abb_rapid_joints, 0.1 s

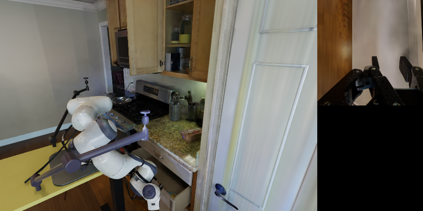R joints -112 87 30 -111 -22 160 5, 269 -317 -228, 48 44 -76, 85 1 53, 38. Camera -232 -983 725, 57 74 -34, 79 -61 0
MoveAbsJ [-112.2,87.0,29.8,-110.6,-21.8,159.7,4.8], vmax, fine, tool0;
g_MoveTo 38.0;

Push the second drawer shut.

MoveAbsJ [-108.3,96.5,35.6,-102.5,-19.3,159.5,0.1], vmax, fine, tool0;
g_MoveTo 37.6;
